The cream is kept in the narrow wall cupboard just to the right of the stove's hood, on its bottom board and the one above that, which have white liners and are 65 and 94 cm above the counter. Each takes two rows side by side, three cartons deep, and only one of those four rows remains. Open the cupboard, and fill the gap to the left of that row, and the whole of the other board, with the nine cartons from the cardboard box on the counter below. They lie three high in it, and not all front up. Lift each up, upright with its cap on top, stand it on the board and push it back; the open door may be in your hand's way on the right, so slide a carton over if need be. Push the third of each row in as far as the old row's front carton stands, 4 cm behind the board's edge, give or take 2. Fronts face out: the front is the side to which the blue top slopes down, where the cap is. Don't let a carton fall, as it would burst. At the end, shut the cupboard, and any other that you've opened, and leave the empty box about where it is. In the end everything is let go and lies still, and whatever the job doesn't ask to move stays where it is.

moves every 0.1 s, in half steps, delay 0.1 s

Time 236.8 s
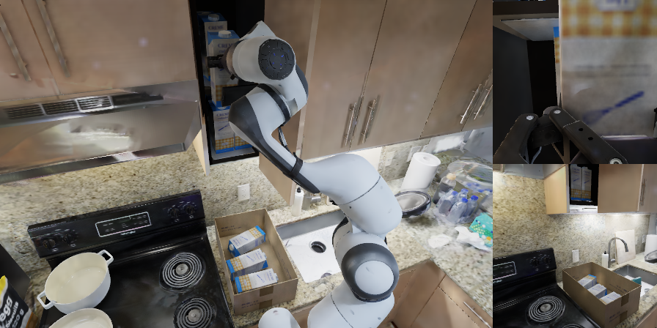C535 R483548460462522590408495462068e562628350

R522400511520502497490
R515412496517506495490
R514416492517508495490
R515420494517508495490
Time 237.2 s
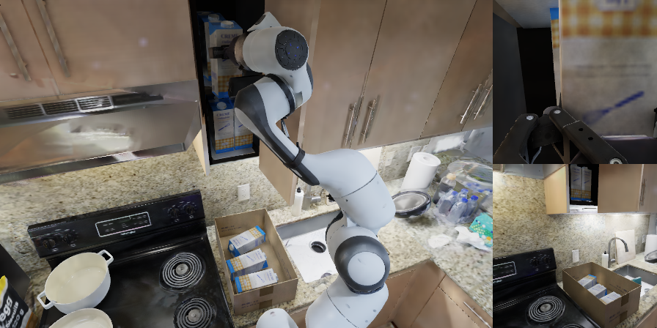C535 R483545462460521589409496459068e559628353

R520426497516508498490
R529436498513508501490
R538446502507508504490
R547458506504508505490
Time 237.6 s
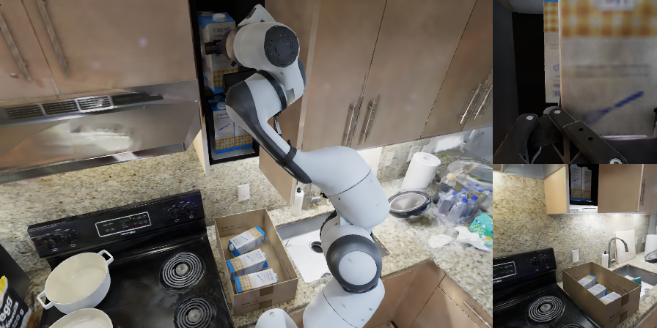C535 R480540461461517591408502460068e555626352

R546470508502506506490
R535486507
R516500504
R500508500
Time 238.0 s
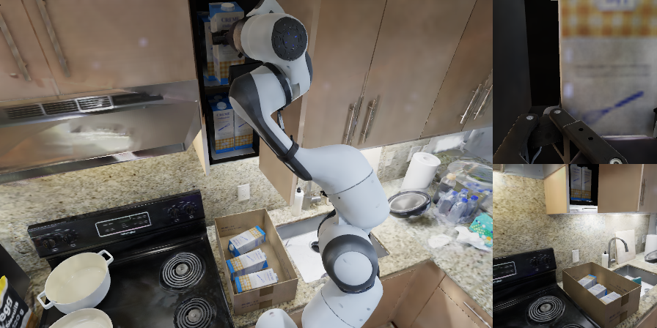C535 R487534462464514592407500464068e554625351

R491512498
R491510496
R493510498
R498510499
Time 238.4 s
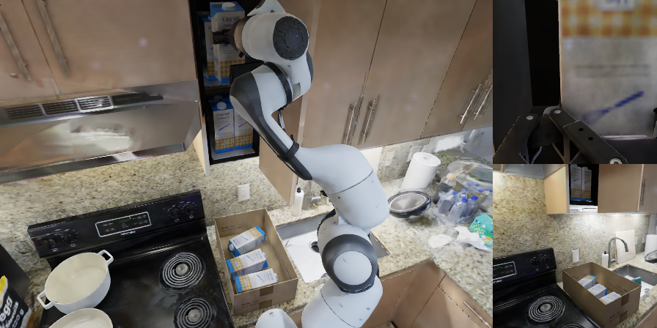C535 R486535462463515592407500463068e554625352

R499508498
R501506498
R501504498
R493500527
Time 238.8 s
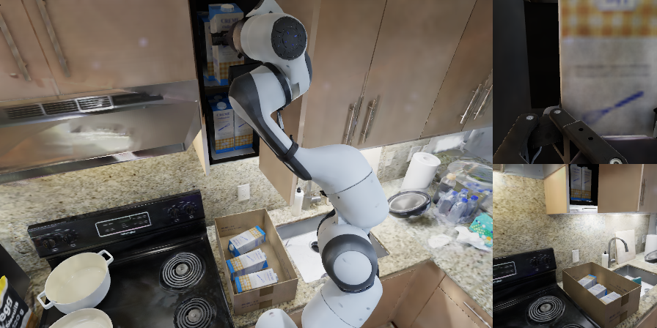C535 R485536462463516592407501463068e553625352

R484496554
R476492577
R471482589
R469470590506500500490
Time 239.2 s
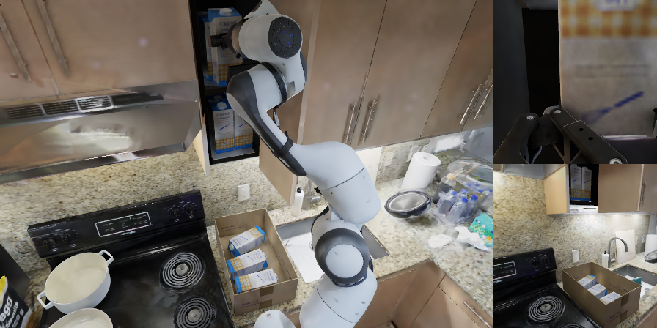C535 R482540472462519591408499462068e546626357

R473456580509502502490
R479450566511502503490
R489452551516502504490
R504454522514504504490
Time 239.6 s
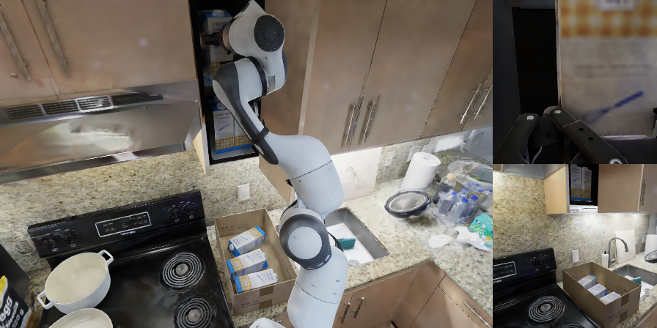C535 R475540487461518590408499461068e530628365

R518460503511506503490e419506500
R520466497511506501490e445502497
R513476496506504500490e460502497
R508486500e470502498
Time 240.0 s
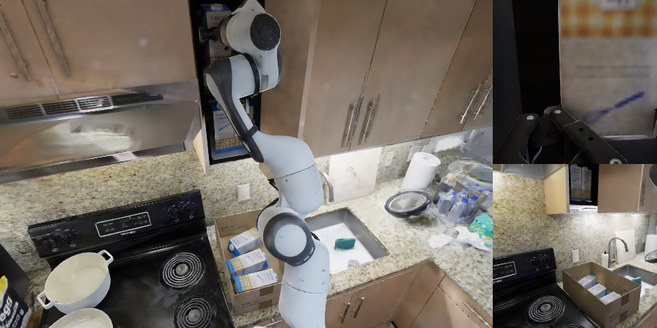C535 R476537487463515592407499463068e520629367

R506490500
R506488498
R505488496
R505488496
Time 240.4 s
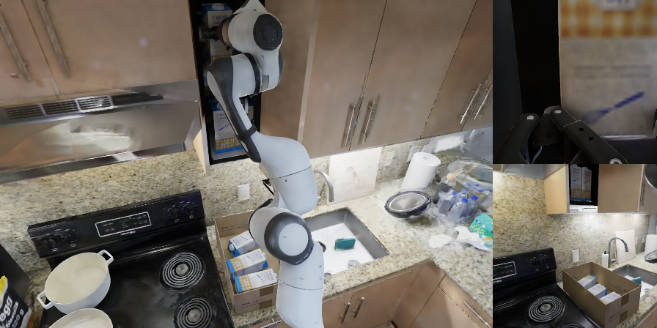C535 R477537487462514591408499462067e517629366

R505490495
R503490495
R503492495
R501494496
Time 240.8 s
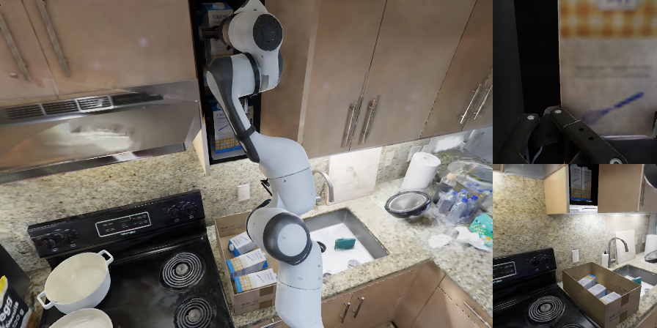C535 R477536487463514592407500463067e516629366

R497494497
R497496497
R496498499
R496498499
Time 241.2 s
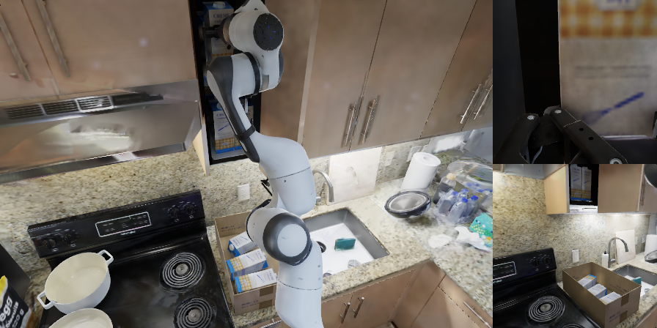C535 R478535487463514592407500463067e516628366

R496500499
R496500501
R496500501
R496500501
R496500501
R496502501
R496504501
R496508501
R496512501
R496518501e596508523
R496522501e611510525
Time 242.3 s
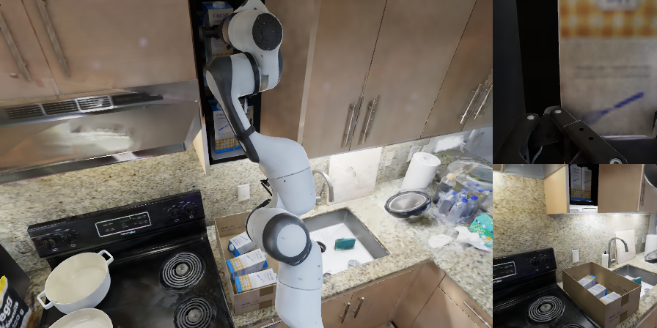C535 R477535487464514592407500463067e519629366

R496530501e625512525
R499538504
R499544504498496501490
R499546504
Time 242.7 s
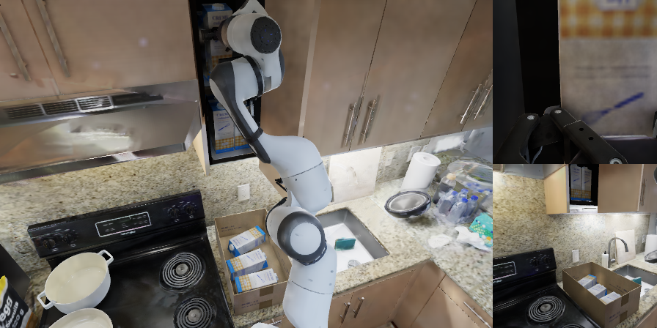C535 R477538486464513592407501464067e529629368

R499538504
R501534504
R505532503
R506528500
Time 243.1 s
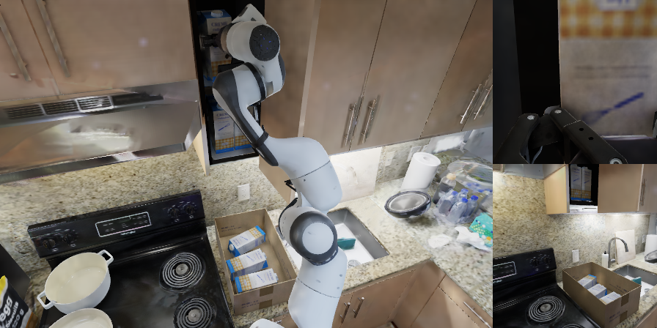C535 R476542487463514592407502463067e536631369

R508528500
R511526501497498503490
R511526501
R513524503495498504490
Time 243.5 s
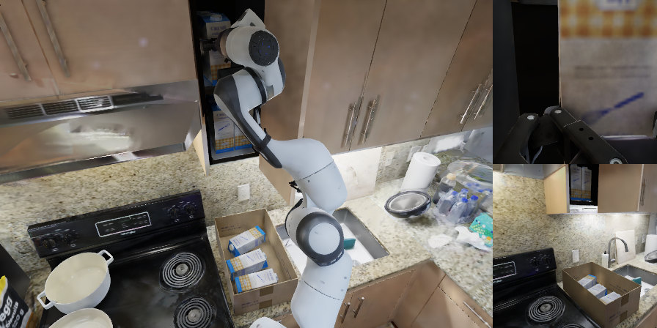C535 R475545487463514592407502462067e540631369

R513520503
R513518503
R513518503
R513518503
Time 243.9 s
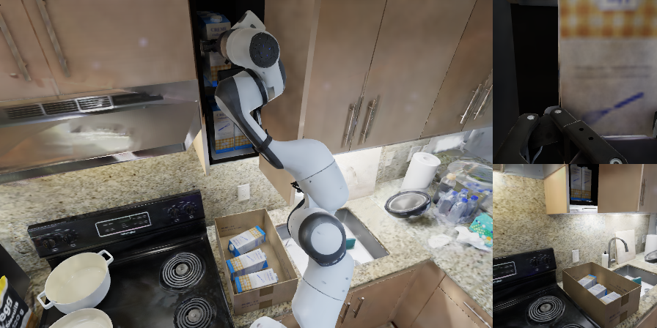C535 R475545487463514592408502462067e541632369

R513518503
R511518503
R509518504
R505516505
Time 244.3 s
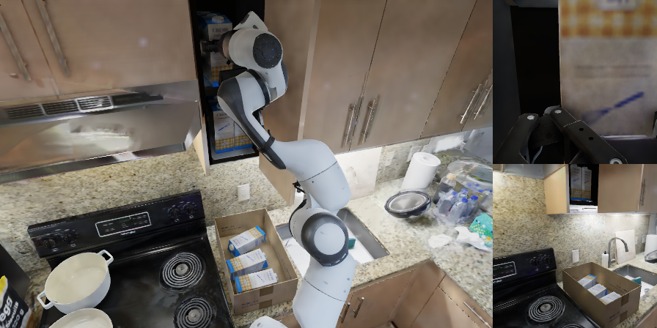C535 R476545486461514591408499461067e543632370

R504514505
R504514507
R502514508
R502514508
R504514507498502499514
